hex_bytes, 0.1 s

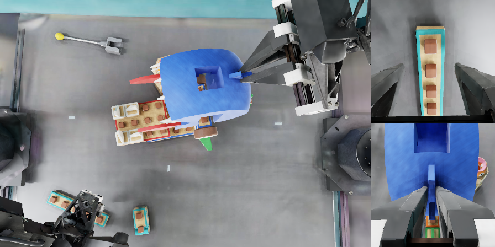R 94 381 119, -71 69 -12, -17 -1 98, 6. L -227 667 -150, 0 100 -2, -38 -2 -93, 51. Camera 721, 0 99 12, 100 0 0

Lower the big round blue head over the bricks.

7E77FF815800800800FFF800800800800800800416
